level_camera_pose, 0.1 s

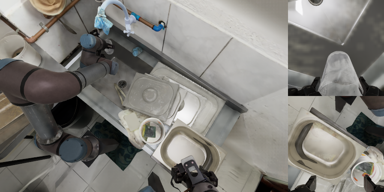R 179 655 -101, 2 96 28, -100 0 8, 88. L -267 924 659, 11 85 52, -97 -1 22, 74. Camera 998, 0 96 29, 100 0 0
R545664225502596528400500508088 L433731415511585552403499522074

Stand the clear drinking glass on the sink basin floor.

L436760419510585552402498521033
